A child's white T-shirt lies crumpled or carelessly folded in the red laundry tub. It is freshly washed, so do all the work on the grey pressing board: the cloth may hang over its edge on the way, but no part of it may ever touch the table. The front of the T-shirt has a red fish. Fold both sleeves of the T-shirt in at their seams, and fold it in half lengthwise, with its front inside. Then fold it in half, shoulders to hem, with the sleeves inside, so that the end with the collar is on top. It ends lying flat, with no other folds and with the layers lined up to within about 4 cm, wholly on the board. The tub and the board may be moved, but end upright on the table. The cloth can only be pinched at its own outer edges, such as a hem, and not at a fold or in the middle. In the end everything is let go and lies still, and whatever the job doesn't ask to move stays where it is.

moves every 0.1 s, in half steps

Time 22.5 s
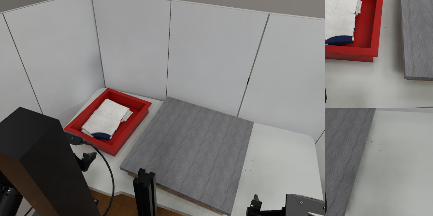C543 R577658323524552582596499472100 L433660368531559574593498462100

L509512527497502511491
L517524551497506522491
L519526557497506522495
L513530565496506520490
L502534571496502518490
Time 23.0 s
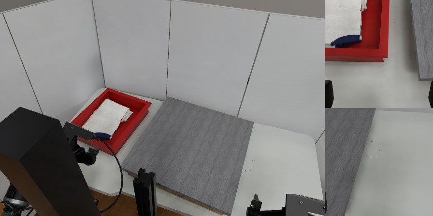C543 R577658323524552582596499472100 L434665377524565572591511460084

L497536568497500516495
L483540564497498516491
L473542559498494513491
L469540554497494511495
L479526539498496507500
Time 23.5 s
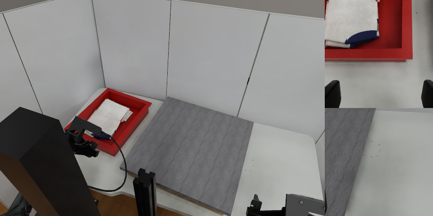C543 R577658323524552582596499472100 L430673389513570570590521463073

L482522527499498503492
L480522521498496501492
L478524518497496503500
L482522516
L485518513498496501500
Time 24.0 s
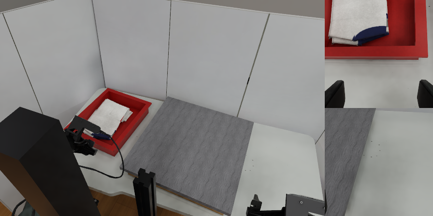C543 R577658323524552582596499472100 L426676392510572569590524463065

L485516513498496501500
L483518512498492501500
L480518511498490501500
L482516510497490499500
L485514507497492499500
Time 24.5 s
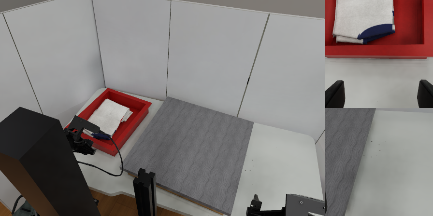C543 R577658323524552582596499472100 L424679394507572569590525465065

L491512505
L495508504
L497506503
L499506503
L498506501
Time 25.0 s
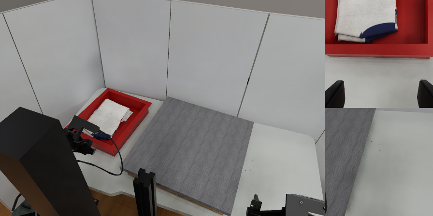C543 R577658323524552582596499472100 L423679395506572569590526466065

L498506501
L500504500
hold
hold
hold
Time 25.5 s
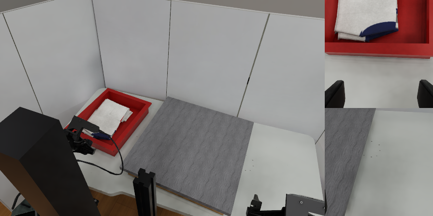C543 R577658323524552582596499472100 L423680395505573569591525467065

hold
L497492511491492490500
L495484523483484480500
L492476534479478475494
L494474538477476474494
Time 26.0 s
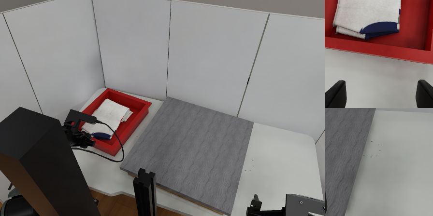C543 R577658323524552582596499472100 L421678399507578563596512475061

L494480538474474473494
L492484540473474475500
L490488541474472477495
L488492542474470479500
L488496542474470479495
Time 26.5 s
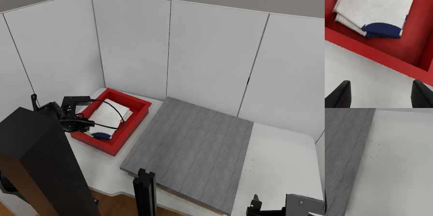C543 R577658323524552582596499472100 L418676408509587549600491497053

L487500544473470482500
L487504544473468483495
L487506544472468486500
L485510545473466488495
L485514545473466488500
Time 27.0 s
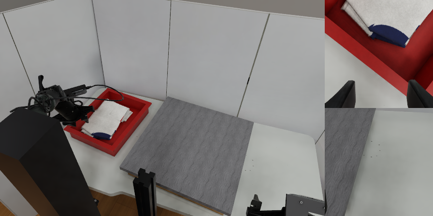C543 R577658323524552582596499472100 L415680419510594533595481524045

L483518545474464492500
L483522544474464492500
L482526542473464496494
L484528541473464496494
L484532541474462498494
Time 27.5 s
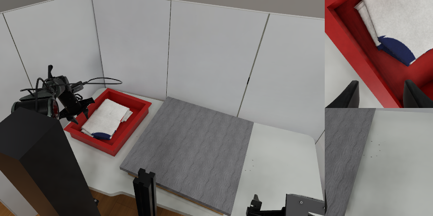C543 R577659323524552582596499472100 L411687429508598518583483553038

L483536539475462500500
L484536535478464503495
L484532528480470504500
L488524521482476504500
L491510511489486504500
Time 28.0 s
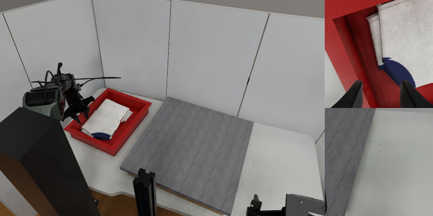C543 R577659323524552582596499472100 L408696436504600506568493573033

L494506508491488503500
L494506508492490503500
L494508508492490503500
L496506506493492504500
L496504506493492504500
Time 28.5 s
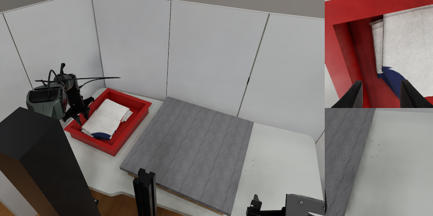C543 R577659323524552582596499472100 L407700438503600502561497579033

L496504506493492504500
L496504506493492504500
L497498503495496504500
L498494501
L498490501
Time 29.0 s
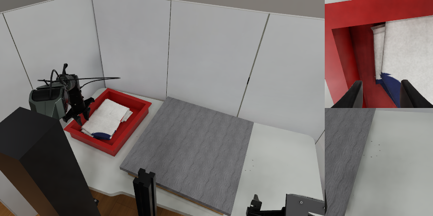C543 R577659323524552582596499472100 L406702439502600499557500582033

L499490498
L499488498
L499488498
L499490498
L500494500
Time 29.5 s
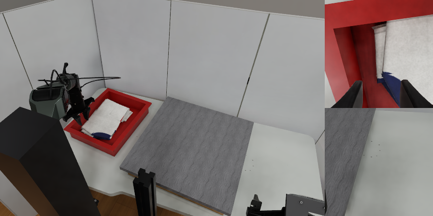C543 R577659323524552582596499472100 L406701439501600498557501582033

L500496500
L500496500
L500496500
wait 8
L498530507499502498493
L497556511499504498493
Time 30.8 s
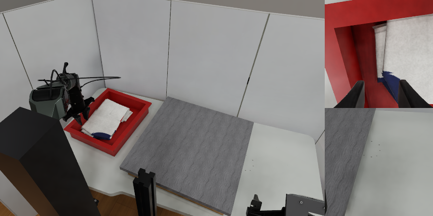C543 R577659323524552582596499472100 L406702439501600498558501582028

L498562513
L496566514500504500500
L497562509
L496560508500504500500
L499554504
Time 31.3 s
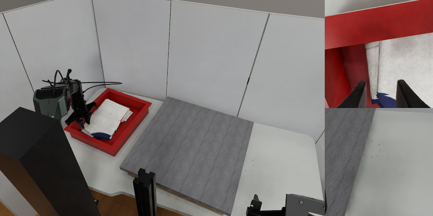C543 R577659323524552582596499472100 L406711442501600499560501580026

L499548503
L500538500499504498500
L499534498
L501534496
L498536494
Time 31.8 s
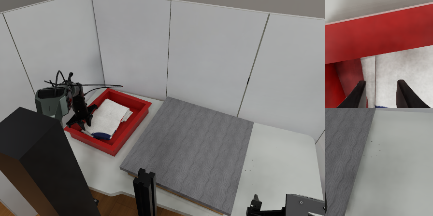C543 R577659323524552582596499472100 L406716443501600499561500579026

L498538494
L498534494
L498528494497498499474
L500522494497498499474
L500520494497498499489
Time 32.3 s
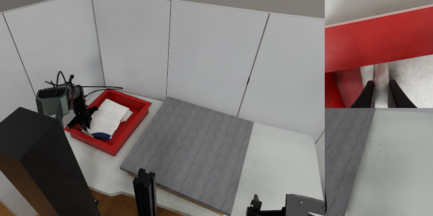C543 R577659323524552582596499472100 L406718443501600499562501579011

L498518494497500499490
L498518494497500499490
L498518494497500499490
L499514496
L499508498
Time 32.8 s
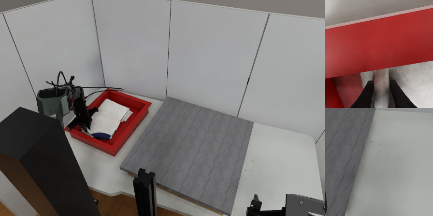C543 R577659323524552582596499472100 L406720443501600498562501579011

L501504497
L501504497
L501504497
hold
hold
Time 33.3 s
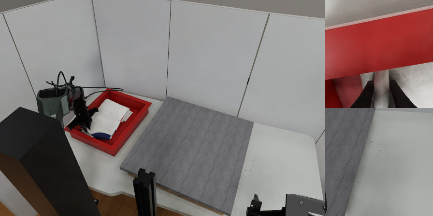C543 R577659323524552582596499472100 L406720443501600498562501579011

hold
hold
hold
L503462497501498504490
L505422496501498510490
